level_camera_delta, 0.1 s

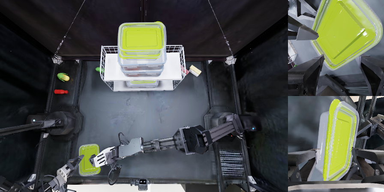R -264 723 -177, -78 57 -27, -53 -82 -20, 56. L -341 719 -186, 50 71 49, -49 70 -51, 56. Camera 771, 0 97 22, 100 0 0

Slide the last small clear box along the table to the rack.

R529471533499499500500 L538501530506480497499
